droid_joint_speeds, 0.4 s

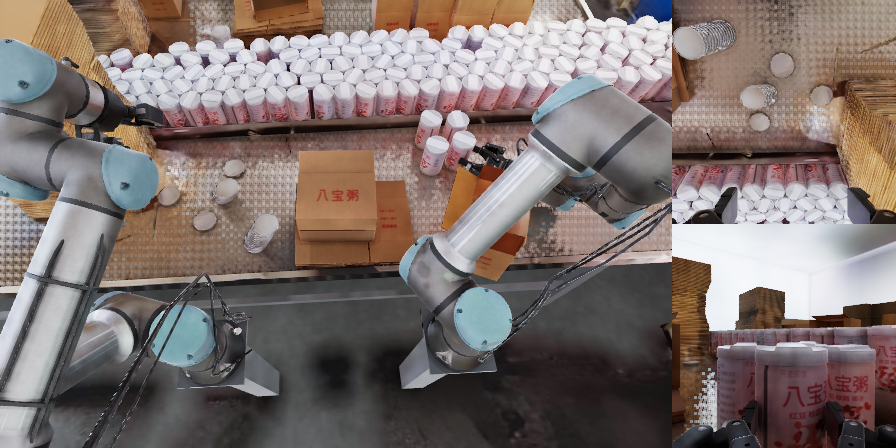R joints 33 -49 107 -57 -22 -1, 529 -421 63, 57 82 0, 82 -57 0, 59. L joints 72 -127 113 -104 -81 -15, 371 373 423, 50 1 -87, 0 100 1, 88. Camera -190 -13 1020, 47 0 -88, -5 -100 -2

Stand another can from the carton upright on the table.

[0.00, 0.00, 0.00, 0.00, 0.00, 0.00, 0.14, 0.00, 0.00, 0.00, 0.00, 0.00, 0.00, 0.00]
